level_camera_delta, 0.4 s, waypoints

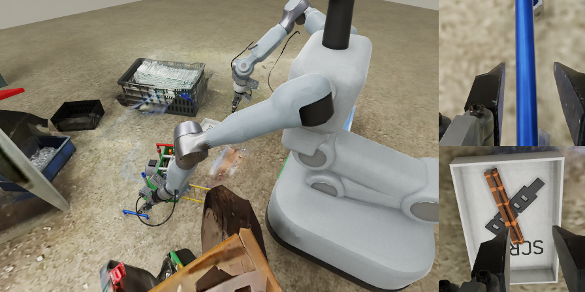R 85 852 1135, -15 99 6, -38 0 -92, 28. L -389 1021 569, -71 70 -6, 22 31 92, 30. Camera 1090, 0 71 70, 100 0 0

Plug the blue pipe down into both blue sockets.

R500500500500500500499 L476522497500500500499
